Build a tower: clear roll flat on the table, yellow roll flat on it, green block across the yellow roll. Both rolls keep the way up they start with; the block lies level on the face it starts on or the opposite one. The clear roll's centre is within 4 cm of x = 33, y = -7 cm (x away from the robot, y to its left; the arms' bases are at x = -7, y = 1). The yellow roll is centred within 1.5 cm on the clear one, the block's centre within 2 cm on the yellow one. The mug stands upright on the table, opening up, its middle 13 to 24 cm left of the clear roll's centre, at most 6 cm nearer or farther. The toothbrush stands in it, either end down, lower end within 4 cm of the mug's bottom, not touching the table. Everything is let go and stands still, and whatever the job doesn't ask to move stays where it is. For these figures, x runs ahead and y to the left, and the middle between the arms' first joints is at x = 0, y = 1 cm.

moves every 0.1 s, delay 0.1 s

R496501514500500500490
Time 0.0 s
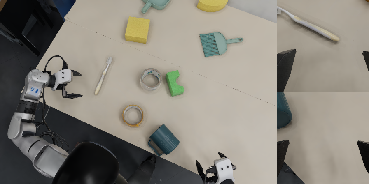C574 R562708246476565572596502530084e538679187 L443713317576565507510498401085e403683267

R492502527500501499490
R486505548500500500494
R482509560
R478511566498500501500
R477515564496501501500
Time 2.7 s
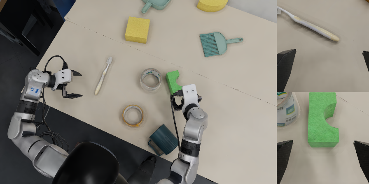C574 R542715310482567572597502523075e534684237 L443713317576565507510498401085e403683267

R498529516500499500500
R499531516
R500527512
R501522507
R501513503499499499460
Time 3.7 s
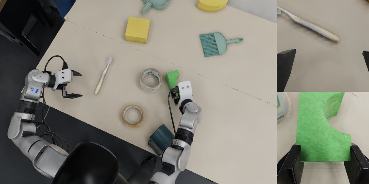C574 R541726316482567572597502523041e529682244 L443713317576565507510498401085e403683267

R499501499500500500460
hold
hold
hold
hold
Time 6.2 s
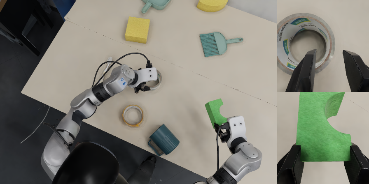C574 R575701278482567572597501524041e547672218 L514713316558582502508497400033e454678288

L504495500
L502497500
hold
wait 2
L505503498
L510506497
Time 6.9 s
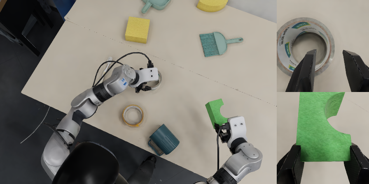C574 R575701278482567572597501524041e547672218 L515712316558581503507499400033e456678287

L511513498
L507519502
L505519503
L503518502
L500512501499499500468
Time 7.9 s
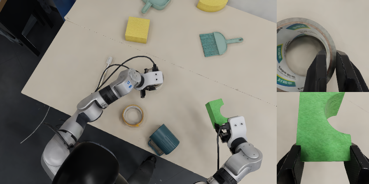C574 R575701278482567572597501524041e547672218 L519719316559581504506500400010e459679285

L498504499
L498503499
L498503499
L498503499
L498503499
L498503499
L499503499
L499502500
L499502500
L499503499
L499503499
L499502499
L499502499
L499502499
L499502499
L499491499
L500480498
L505473484500505500491
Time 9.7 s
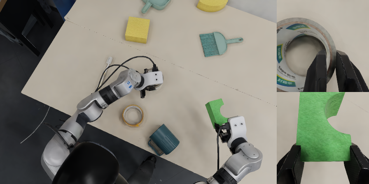C574 R575701278482567572597501524041e547672218 L518719315557582503508498400010e459680285

L513467472503509498491
L523475453505517496491
L526488440503521497491
L523497445502519497491
L518498459502514498491
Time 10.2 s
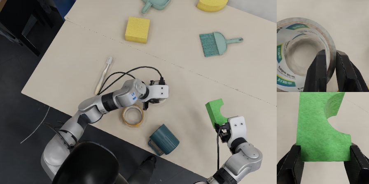C574 R575701278482567572597501524041e547672218 L524715294555583490487496401010e460681284

L511495480502507498491
L508492493503504497491
L506491500503502497491
L506490501502502497491
L506490502502502497491
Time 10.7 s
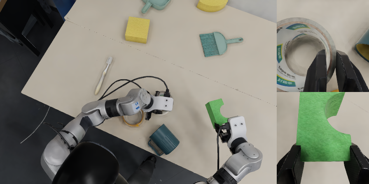C574 R575701278482567572597501524041e547672218 L526716289554583487482496402010e462683282

L506490502502502496491
L505491501502502497491
L503493501
L502496502
L501498501
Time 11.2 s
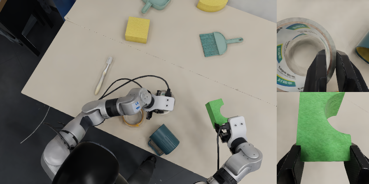C574 R575701278482567572597501524041e547672218 L527714289556582488481498402010e462682282

hold
hold
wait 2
L500507500
L500514499
L500517498
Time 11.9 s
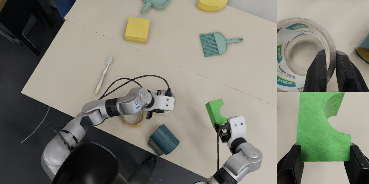C574 R575701278482567572597501524041e547672218 L527716290556582487481498402010e462683282

L500516498
L501510499500501501523
L501506499500501501523
L499504498500500501516
L500503497
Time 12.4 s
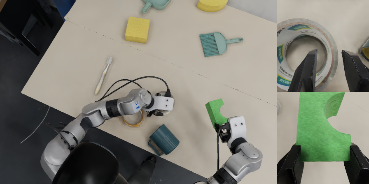C574 R575701278482567572597501524041e547672218 L527719290556582487481498402031e462684281

L500502497
L499504498
L499503498
L499503499
L499502499
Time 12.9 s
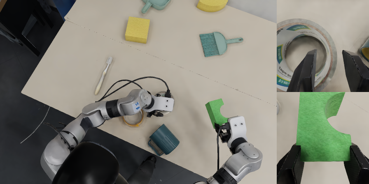C574 R575701278482567572597501524041e547672218 L527719289556582487481498402031e462684281

hold
hold
hold
hold
L496489501499503499500
L492477501498506498500
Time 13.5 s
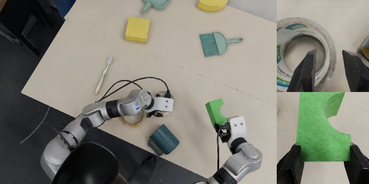C574 R575701278482567572597501524041e547672218 L527719289556582487480498402031e460684282

L486469496496517495500
L484467489493526492500
L481474474491535489500
L479481461489539488500
L482490462491534489540
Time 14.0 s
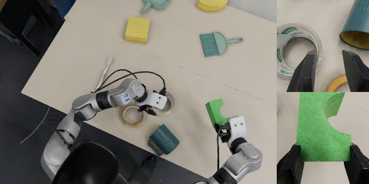C574 R575701278482567572597501524041e547672218 L518708282553572455441492420038e454681286

L486496468494527491540
L493497482497516494539
L496497493499507497520
L499497500499501499508
L499498501
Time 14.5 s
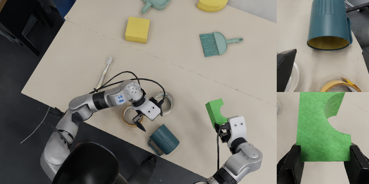C574 R575701278482567572597501524041e547672218 L515708275547568443427494432084e451683286

L499498501
L499498501
L500498501
hold
hold
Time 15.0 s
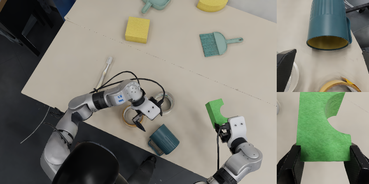C574 R575701278482567572597501524041e547672218 L515708275547567443427494432084e451683286

hold
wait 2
L505507492500501500500
L511514483
L517525476
L520532474
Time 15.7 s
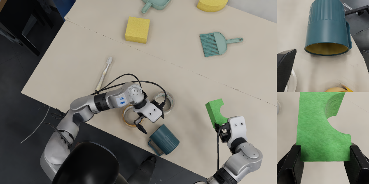C574 R575701278482567572597501524041e547672218 L520712269547565441426493433084e454686284

L519533478
L517531481
L512524485
L509519488
L505511493
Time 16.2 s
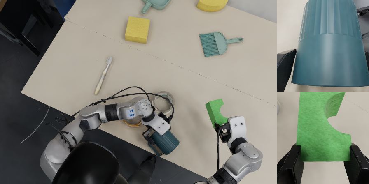C574 R575701278482567572597501524041e547672218 L526722262547566442427493432084e458690279

L502506496
L500503497501502500460
L500503497501502500460
L500502497501502500460
L500502497501501500460
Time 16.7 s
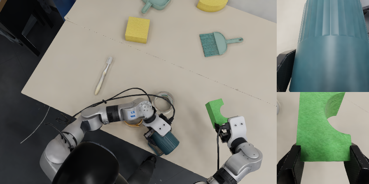C574 R575701278482567572597501524041e547672218 L526723262547566441426493433081e459690278

L500502497501501500460
L500502498
L499502499
L499502499
L499502500
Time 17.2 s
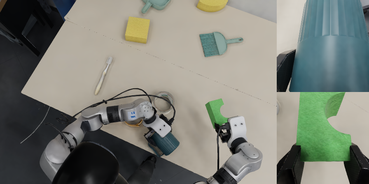C574 R575701278482567572597501524041e547672218 L526723262547566441426494433081e460690278

L499502500
L499502500
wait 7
L499491501504501502490
L499480501508503503490
L493465511519508504490
L489452521527511504490
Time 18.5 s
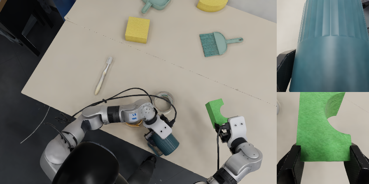C574 R575701278482567572597501524041e547672218 L525716264540577451422501437080e460683282

L479451534533513506490
L473456542534512508490
L468466551535512510490
L466473554535512510490e481451513
L464482559536511512490e477456510
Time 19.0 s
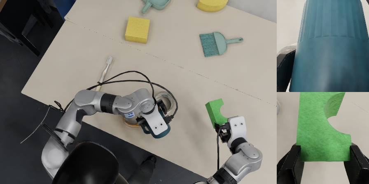C574 R575701278482567572597501524041e547672218 L513701284524597490412517456080e458666289

L462488559535511513490
L464500555534512515490
L466505557535511515490
L470516553535512517490
L472524551535512517490e497497500
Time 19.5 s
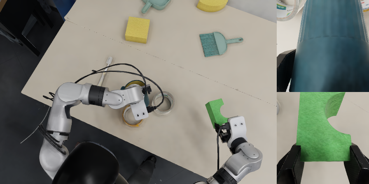C574 R575701278482567572597501524040e547672218 L496705310502590543402509484080e450657292

L478525540529510514490e502501500
L481523531523507512490
L493510519513503505490
L498500511506501502490
L501494507503499499490
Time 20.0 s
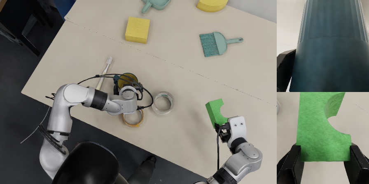C574 R575701278482567572597501524040e547672218 L490715318495578562400497496080e450658292

L502493506
L503492505502499498490
L503493505501498498490
L503493504
L502495503
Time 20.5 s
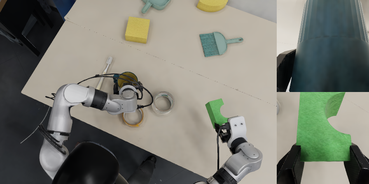C574 R575701278482567572597501524040e547672218 L490713319495577563400498495080e450658292

L501497500
hold
hold
hold
hold
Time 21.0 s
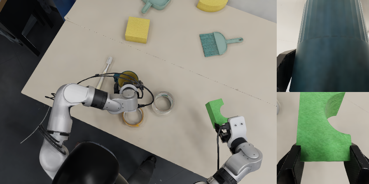C574 R575701278482567572597501524040e547672218 L490713319495577563400498494080e451659292

L498508500503500499490
L497516500506500499490
L497518500506501500490
L499516499503501500490
L500510499501501500514
L499506500501500501505
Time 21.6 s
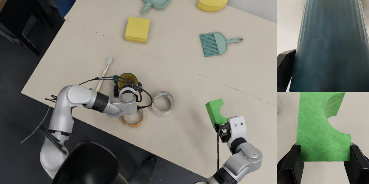C574 R575701278482567572597501524040e547672218 L490718319496574567400500494082e451662292

L499504500
L499504499
L499504499
L499504498
L498503499
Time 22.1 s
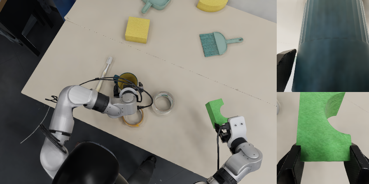C574 R575701278482567572597501524040e547672218 L490718319496573568400500494084e452662291

L499502499
hold
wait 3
L501498490499501500500
L501495479498502500500
L498492467492507500500
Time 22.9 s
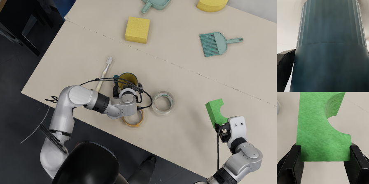C574 R575701278482567572597501524040e547672218 L489718315496575566400498495084e448660292

L495489462488512500500
L477491466485518502500
L462496470484523503500e445475499
L451504491485522503500e434477491
L448514506485520504500
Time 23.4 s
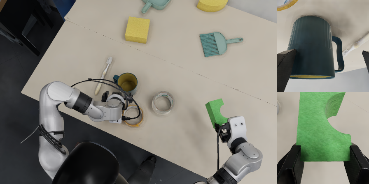C574 R575701278482567572597501524040e547672218 L477714307508585552401498517084e436655291

L451520529487515504460
L457519544489512503460
L470514543492509502460
L478508537495506501480
L489503520497503500492
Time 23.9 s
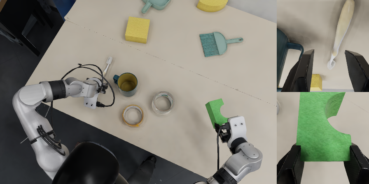C574 R575701278482567572597501524040e547672218 L460721324513592538406499534031e422651288

L495500509
hold
hold
hold
hold
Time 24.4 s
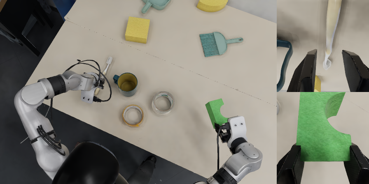C574 R575701278482567572597501524040e547672218 L459721325513592537406499534031e424652289

L500511504
L500523507
L499527508
L498522508
L499512506
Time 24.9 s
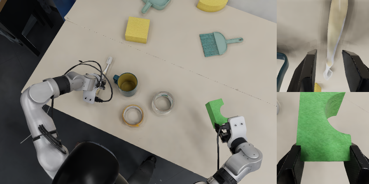C574 R575701278482567572597501524040e547672218 L460729326513592536406500535031e426655290

L498505503
L498501502501499500469
L498501500500500500469
L498501499500500501484
L497502499500500501490
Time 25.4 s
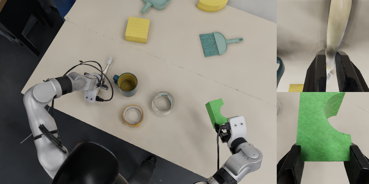C574 R575701278482567572597501524040e547672218 L460730327514592537406500535011e427656290

L497502499500499501490
L498501499500500500490
L498501499
L498502499
L499501499
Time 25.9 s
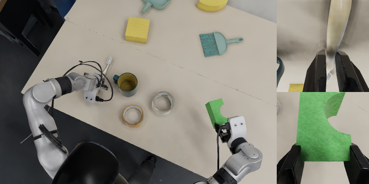C574 R575701278482567572597501524040e547672218 L460730327514592537406500535011e427656290

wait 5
L499491499497497499490
L500481499495493497490
L507464497489484492490
L516450496486477487490
L527439490480474483490
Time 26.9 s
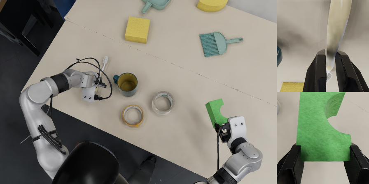C574 R575701278482567572597501524040e547672218 L459721326512595529402506519011e426652289

L533435485477473482490
L540433481475474480490
L545433479474475478490
L548435478473477476490
L549436478472478476490e507494500
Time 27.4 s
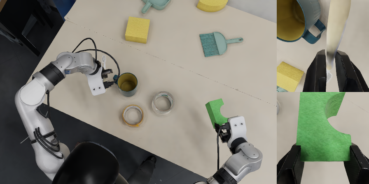C574 R575701278482567572597501524040e547672218 L472696318528596501408527473011e427646288

L547443478471479477490e508497502
L547448479470480477490
L542460481468481480490
L539468483467482482490
L531477487473486485490
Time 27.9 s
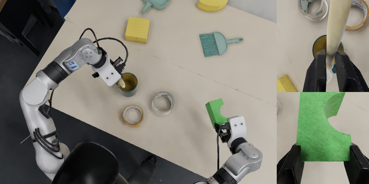C574 R575701278482567572597501524040e547672218 L489680310555579473430526433011e430645289

L524481490479489488490
L516485495489494492490
L511488497495497494490
L507490499499499496490
L506490500500500496490
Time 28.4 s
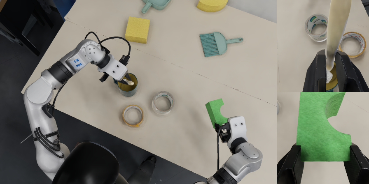C574 R575701278482567572597501524040e547672218 L494678307563569465439517423011e432646290

L505490500500500496490
L505490500500500496490
L504492499
L503494500
L502496500
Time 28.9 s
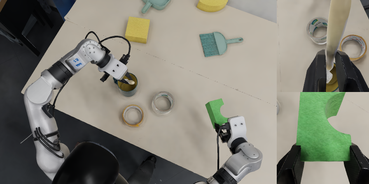C574 R575701278482567572597501524040e547672218 L495676307565567465439519423011e432646290

L501497500
hold
hold
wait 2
L498513502
L497526505
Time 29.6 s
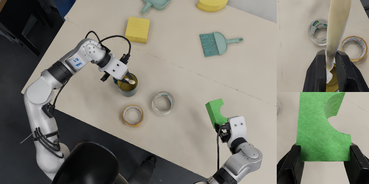C574 R575701278482567572597501524040e547672218 L495678307566566465440519422011e432648290

L496540506
L496547507
L497545506
L497541506
L498532505
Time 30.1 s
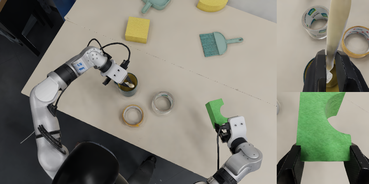C574 R575701278482567572597501524040e547672218 L494694309566566464440519422011e433655292

L497526504
L497515503502500501524
L497509502501500502524
L498505500500500502517
L497505500
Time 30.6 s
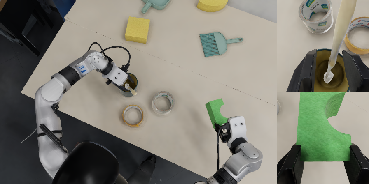C574 R575701278482567572597501524040e547672218 L494700310566566465440520423033e434659292

L497504500
L497504500
L498504500
L499503500
L499502499
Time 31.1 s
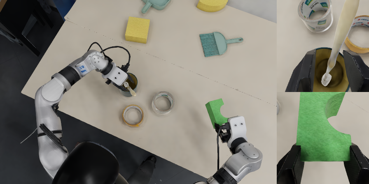C574 R575701278482567572597501524040e547672218 L493700310566567465440519423033e434659292

hold
hold
hold
hold
L493490504501498502500
L487480507502497504500
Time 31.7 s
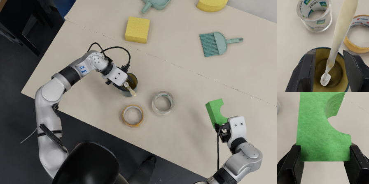C574 R575701278482567572597501524040e547672218 L492699311565568467440519422033e432656291

L481477499502497507500
L479481488501499510500
L480498470499501511500
L484512456497503510500
L491529445498502510500
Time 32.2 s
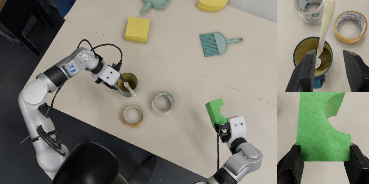C574 R575701278482567572597501524040e547672218 L483694305558576469441513421033e426650289

L497537441499501511500
L506545444502503515500
L512548449505504519500
L514541465507505519500
L512531477506503518500e540509513
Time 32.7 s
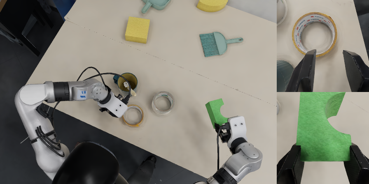C574 R575701278482567572597501524040e547672218 L486712281538587469435502424033e427649289

L507516492504501510500e523508507
L504505499502500504500
L502498503
L502499501
L502498500
